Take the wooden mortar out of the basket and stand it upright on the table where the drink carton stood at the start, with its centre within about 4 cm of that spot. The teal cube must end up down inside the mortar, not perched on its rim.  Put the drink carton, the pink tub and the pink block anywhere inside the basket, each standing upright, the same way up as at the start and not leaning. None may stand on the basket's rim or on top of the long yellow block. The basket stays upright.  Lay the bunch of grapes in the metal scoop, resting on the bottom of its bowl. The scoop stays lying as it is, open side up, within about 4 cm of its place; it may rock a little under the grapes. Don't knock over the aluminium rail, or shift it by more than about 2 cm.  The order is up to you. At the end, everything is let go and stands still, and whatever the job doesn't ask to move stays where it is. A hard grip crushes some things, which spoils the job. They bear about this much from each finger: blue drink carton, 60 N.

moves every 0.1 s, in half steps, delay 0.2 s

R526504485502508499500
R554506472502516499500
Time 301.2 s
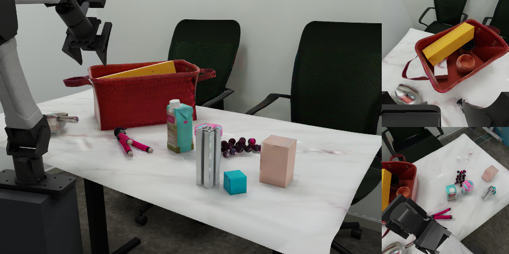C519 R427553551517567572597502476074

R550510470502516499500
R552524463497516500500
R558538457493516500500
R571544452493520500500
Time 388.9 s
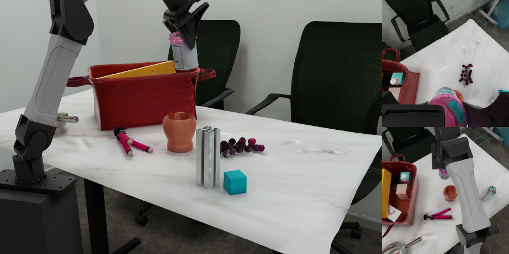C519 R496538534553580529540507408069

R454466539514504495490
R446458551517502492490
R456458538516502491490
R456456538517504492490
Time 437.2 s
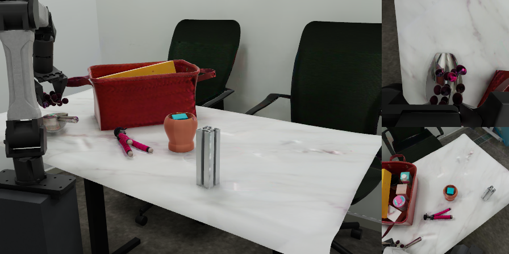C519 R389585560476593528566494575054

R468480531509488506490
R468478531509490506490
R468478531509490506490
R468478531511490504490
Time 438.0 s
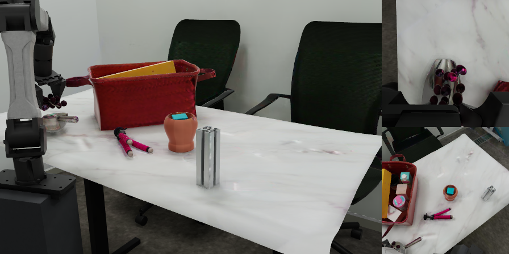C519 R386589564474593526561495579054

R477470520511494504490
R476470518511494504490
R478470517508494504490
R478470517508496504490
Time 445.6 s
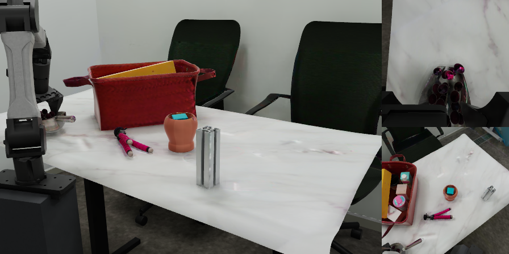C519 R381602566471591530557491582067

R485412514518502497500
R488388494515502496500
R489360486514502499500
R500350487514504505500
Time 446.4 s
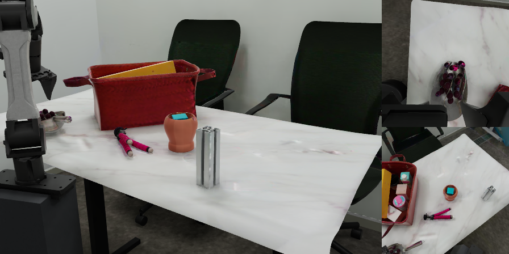C519 R380583558474593527555492583067

R501446504512502509500
R500452510513502508500
R499454508510502507500
R500454510512502506500
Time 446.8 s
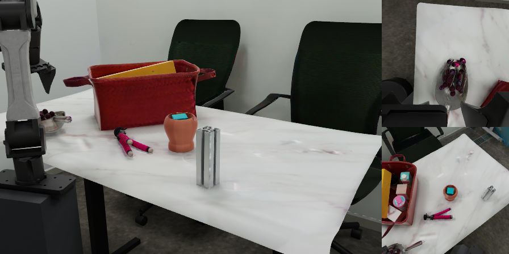C519 R381578556474593524555494583067

R500454510513502508500
R500454510513502508500
R500454510512502506500
R500456510512502506500
R500454510513502508500
R500454510513502508500
R500454510512502506500
R500456510512502506500
R500454510513502508500
R500456510513502508500
R500456510512502506500
R500456510512502506500
R500456510512502506500
R500454510513502508500
R500456510513502508500
R500456510512502506500
R500456510512502506500
R500456510512502506500
R500456510512502506500
R500456510512502506500
R500460507510502507500
R501472504506502505500
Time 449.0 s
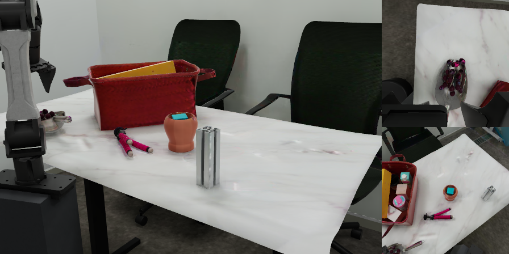C519 R381577556473593525555493583067

R500488500
hold
hold
hold
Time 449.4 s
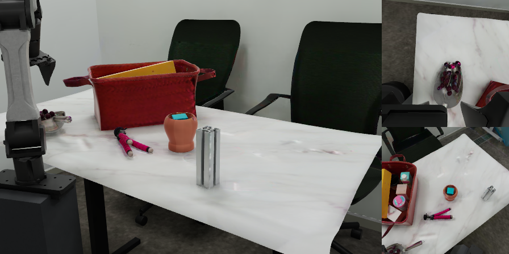C519 R381572557471591530556491582067

hold
hold
hold
hold
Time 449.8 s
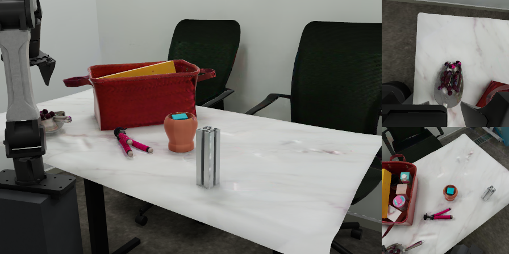C519 R381572557471591529556491582067

hold
hold
hold
hold
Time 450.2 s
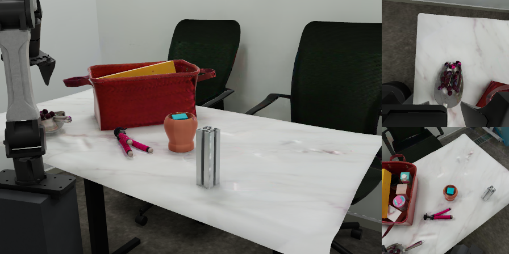C519 R381572557471591529556491582067

hold
hold
hold
hold
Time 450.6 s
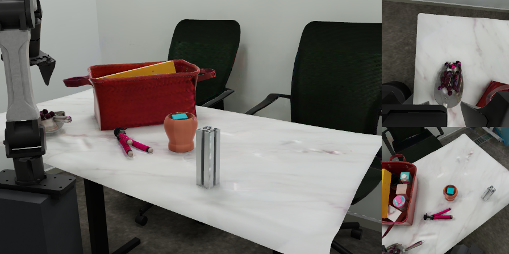C519 R381572557471591529556491582067

done
